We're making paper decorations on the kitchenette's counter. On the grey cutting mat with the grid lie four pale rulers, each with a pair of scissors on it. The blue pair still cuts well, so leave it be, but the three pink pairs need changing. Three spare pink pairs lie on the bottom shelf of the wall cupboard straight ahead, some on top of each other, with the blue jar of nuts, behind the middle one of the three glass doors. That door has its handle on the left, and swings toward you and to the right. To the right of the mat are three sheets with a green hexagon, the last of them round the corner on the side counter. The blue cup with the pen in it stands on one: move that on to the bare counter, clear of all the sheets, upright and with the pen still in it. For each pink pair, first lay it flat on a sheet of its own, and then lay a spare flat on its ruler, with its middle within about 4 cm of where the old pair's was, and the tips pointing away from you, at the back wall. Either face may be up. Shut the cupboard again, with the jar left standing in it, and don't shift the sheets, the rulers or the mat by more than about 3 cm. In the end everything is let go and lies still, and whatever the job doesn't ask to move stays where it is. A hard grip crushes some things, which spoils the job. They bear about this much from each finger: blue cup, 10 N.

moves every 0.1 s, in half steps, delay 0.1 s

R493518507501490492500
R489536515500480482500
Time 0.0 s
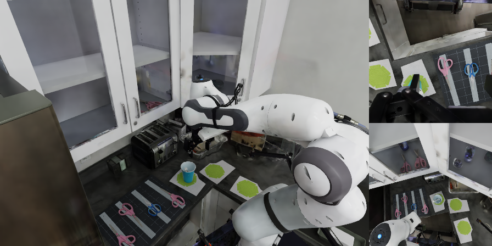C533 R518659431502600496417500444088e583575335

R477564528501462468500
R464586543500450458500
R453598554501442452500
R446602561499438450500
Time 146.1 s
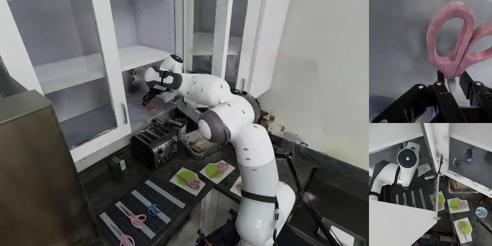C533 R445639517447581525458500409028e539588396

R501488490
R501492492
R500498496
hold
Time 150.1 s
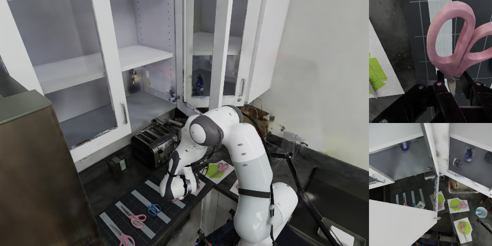C533 R481755454478595522429501429028e530601405

R496560524506508505490
R498548522506508505490
R498532522504508504490
R498520522504508504490
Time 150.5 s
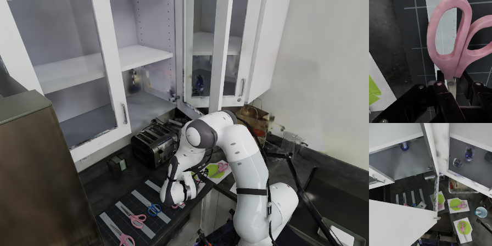C533 R481762454478595523429501429028e527607410

R498514522504508504490
R498510522504508502490
R498508522504508502490
R498508522504508502490
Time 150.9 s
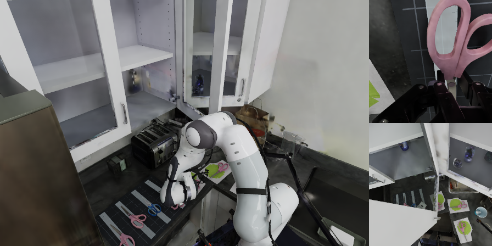C533 R480763454477595523429500430028e527609411

R500508520504506502490
R503508514504504500490
R505506511502502500524
R504504504502502500524
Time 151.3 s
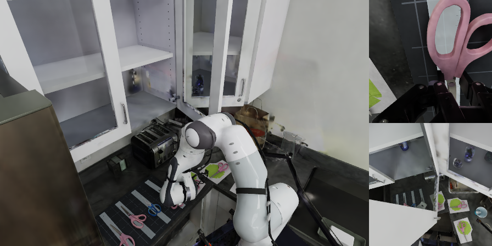C533 R480764456477594525427500432027e527610412

R504502502500500500524
R504500500500500498517
R502498500500500500509
hold
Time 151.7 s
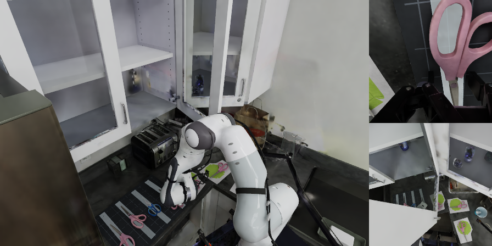C533 R481764457477594526426501432052e527611412

R498496498
R498498496
R498498498
R498498498
R498498498
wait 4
R505472492
R509446489
R514396479
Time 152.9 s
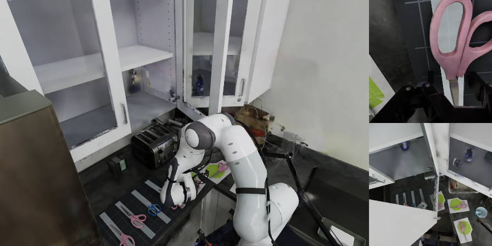C533 R480763457477594526426501432052e528608410

R519352468
R518320458
R517302447
R517296445496500498493
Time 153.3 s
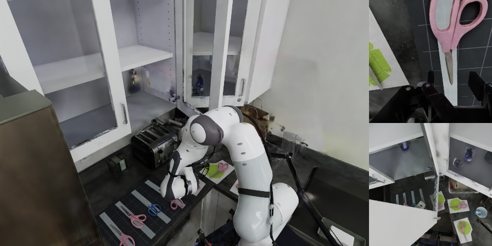C533 R479743457475593528427501431052e533595400

R515310445496500498493
R515354445494502499495
R513378447494502499500
R515408451492502499500
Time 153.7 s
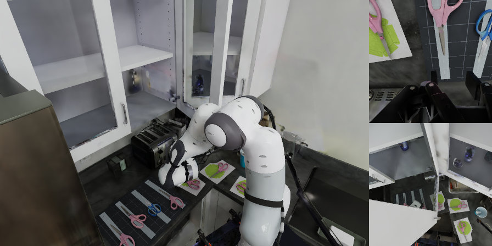C533 R478718453475592529427502431044e543579380

R512390455492502499500e634454444
R510364453492502499493
R508334453494502501493e694466446
R516310457496502504492
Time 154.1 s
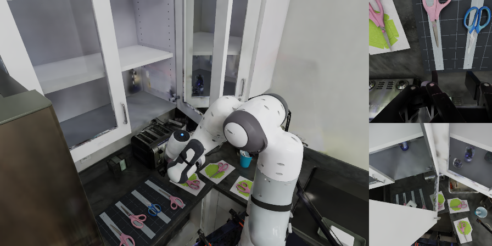C533 R477703449476593528428502431038e558574371

R522300462
R539302466500498504494
R553310469502498504500
R575322471504496504492
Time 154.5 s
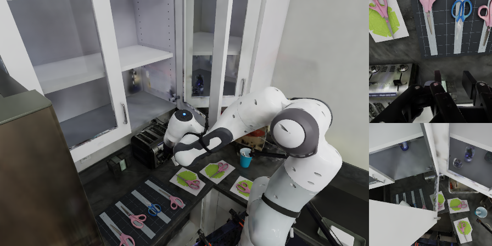C533 R479674445472592528428499431031e584573362

R591330472505494507500
R611344474509490507493
R627354474509488509500e654584402
R643370475511486509493e646602397
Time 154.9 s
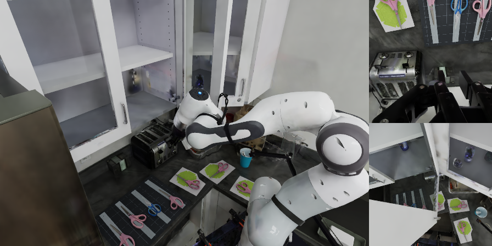C533 R491650443467589531429498430023e607581352

R653384472511486511500
R658398467511484511493
R658408465511482513500
R658412467511480513492
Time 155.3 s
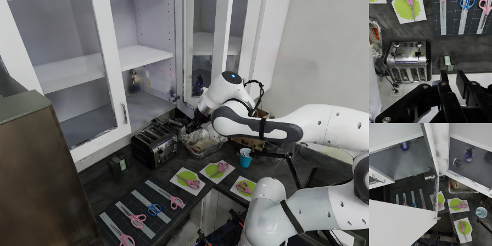C533 R513631443461585536431499428015e624596339

R658416469511480515500
R655414472511480515493
R655410476513480515500
R655406478513480513494
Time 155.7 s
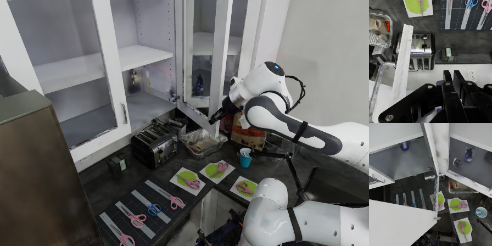C533 R536617441452579539435499424007e635613329

R653406480513480513500e523578466
R629406512513466515493e525542512
R603408542512454519500
R530432583508438519500
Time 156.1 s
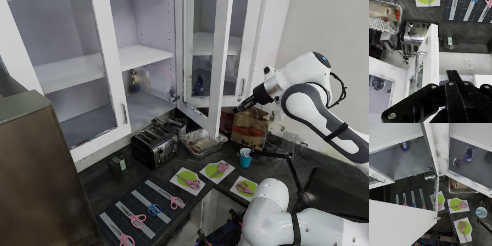C533 R559603442442571541442501418000e641624330

R463454615504426516500
R416472629501424514500
R395480633501426510500
R414478604501442506500
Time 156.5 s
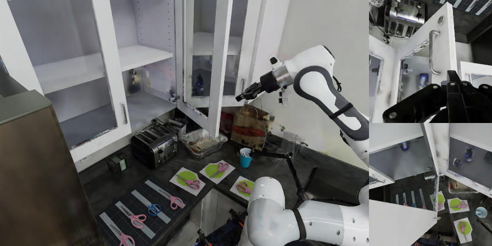C533 R553600459425563522471499404000e645624350

R443474575504456504500
R479474536502472500500
R503478510502482498500e478458516
R512482497502488496500e485462493
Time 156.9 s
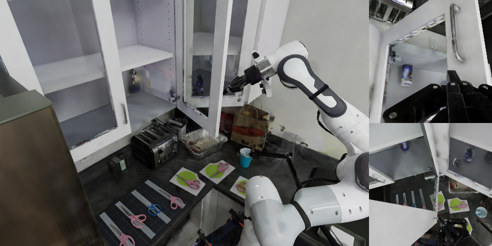C533 R544599470421560510486499401000e644621370

R511488493502492496500
R507492493503492494500
R503494492500492496500
R503496494500494496500
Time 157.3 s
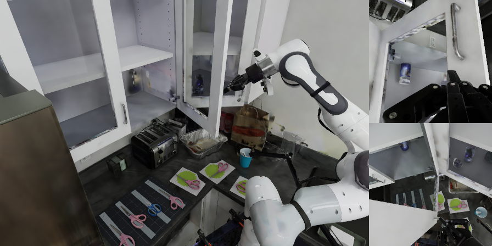C533 R546597469421560509489499401000e643619370

hold
hold
hold
hold
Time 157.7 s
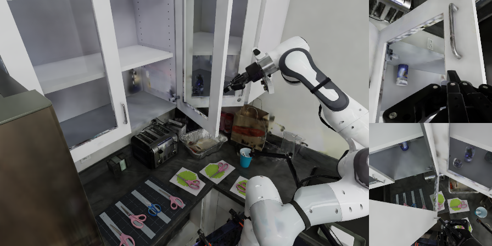C533 R546597469422562508490500401000e642616369

R487502491500502502500
R474500481500504502500
R449500465500510502500
R428498453500514502500
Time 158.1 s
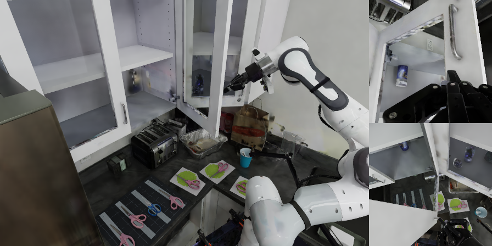C533 R544597468422562508490500400000e641615368

R403496441500522502500
R390498433502524502500
R376500434502526502500
R367502435502526502500
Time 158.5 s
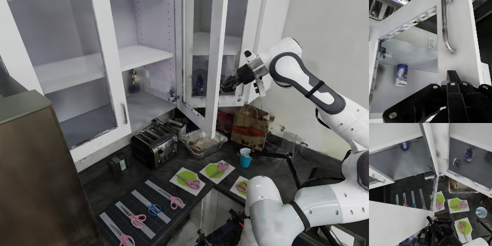C533 R531597461423563514482500402000e640612364

R365500445502528504500
R364500451502528504500
R365500461502528504500
R366498469502528504500
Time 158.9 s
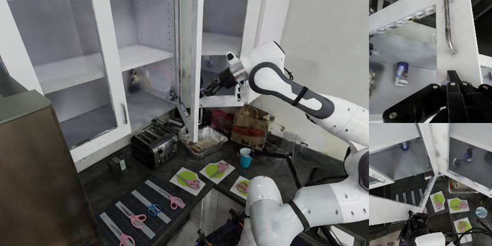C533 R511597454425563522471499404000e635605360

R366496477502528502500e433420482
R367494485504526502500e423416485
R366492495504526502500
R363490501504526504500
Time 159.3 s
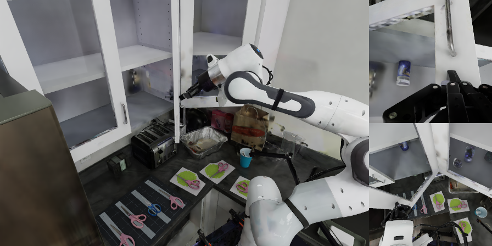C533 R493598453429564530461499408000e625593360

R363488509504526504500
R362482517503526506500
R365476527503526506500
R364470533503524506500
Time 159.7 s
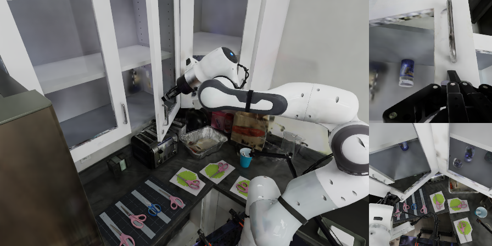C533 R474601456433564538450500413000e609582361

R366468542505524507500
R367466548505524509500
R377464547505522509500
R389462546505520509500
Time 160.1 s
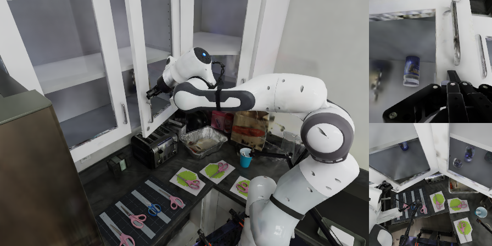C533 R457602464439565545441501419000e590574364

R408460536505516509500
R425456525505512511500
R443454513505508513500
R456454502503506512500
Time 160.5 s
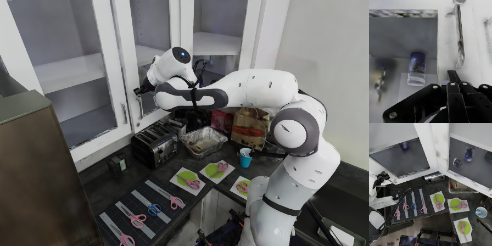C533 R447603471443565550435502424000e576572366

R469454491503502512500
R477454484503500512500
R482454478503500512500
R484456476503500512500
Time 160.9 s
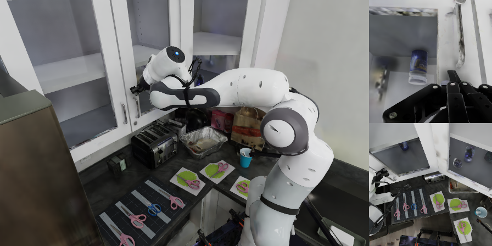C533 R445603473444565551434502425000e572572367

R484456476503500512500
R484456476503500512500
R484456476503498512500
R484456476505498511500
R486456479505498511500
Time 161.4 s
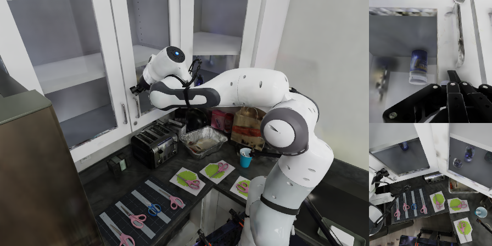C533 R445602473444565551433501425000e572572367

R486458479505498511500
R488464481503498508500
R493478487
R499490492
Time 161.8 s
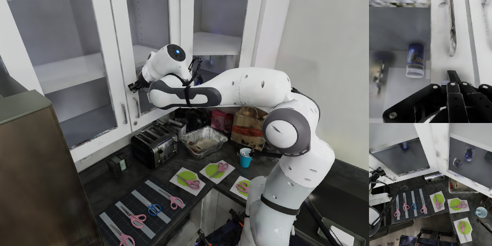C533 R443598471441562552434500425000e573572366

R501496494
R501496494
R501498494
R501500494
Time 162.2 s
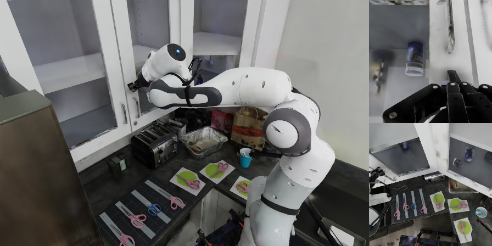C533 R443597471441562552434499425000e573572366

R502502496
R504504498
R504504498
R504504498
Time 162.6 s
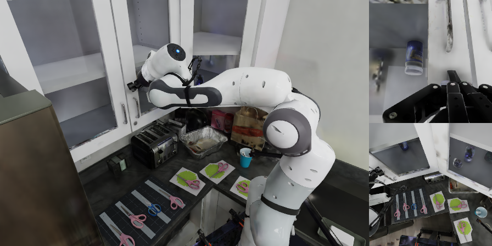C533 R443596470441561552434500425000e573572366

R504504498
R504504498
R522504482
R539504468
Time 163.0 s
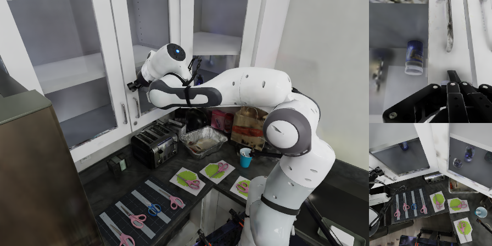C533 R443596470441561552434500425000e575572366

R572506436498500500526
R601508411498498500526
R618510399498498500540
R625512393496498498540
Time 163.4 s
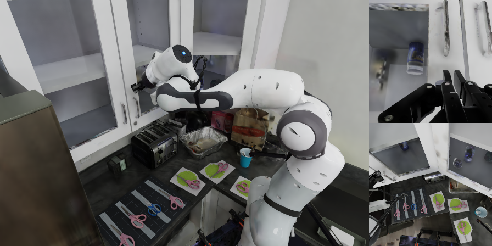C533 R451595462440560553434500425020e585573362

R605514411496500498540
R583518429496500498540
R552520457498500498540
R530522479498500496540
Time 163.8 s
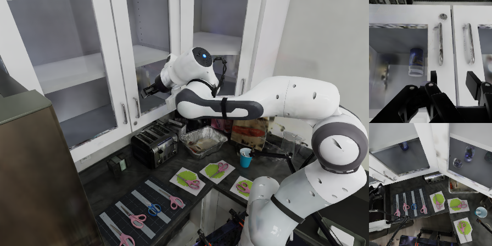C533 R464594451439560552435499424054e599576356

R517520492498502496534
R510518499498502496525
R508514501498502496517
R508512501498502496509
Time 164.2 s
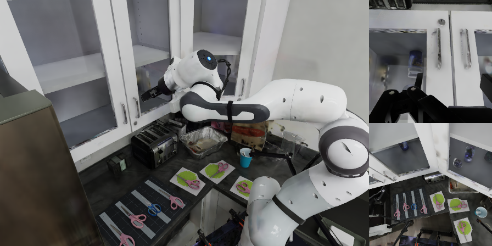C533 R465596450439560552435499424087e602577355

R508508501
R504506500
hold
hold
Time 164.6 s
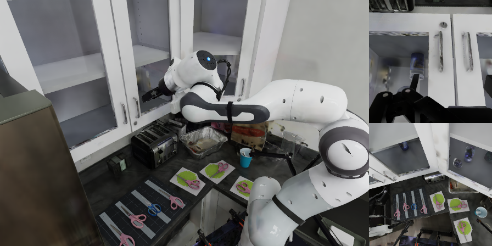C533 R466597450441561552434500425088e601577354

hold
hold
hold
hold
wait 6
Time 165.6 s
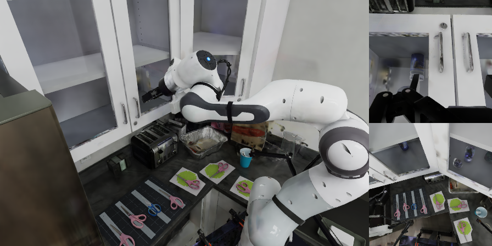C533 R466597450441562552434500425088e601577354

hold
hold
hold
hold
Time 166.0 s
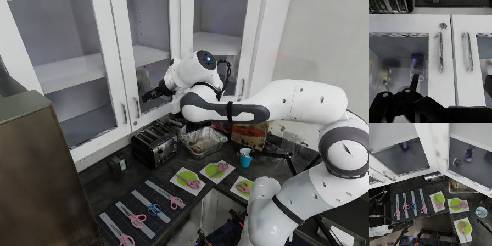C533 R466597450441562552434500425088e601577354

done
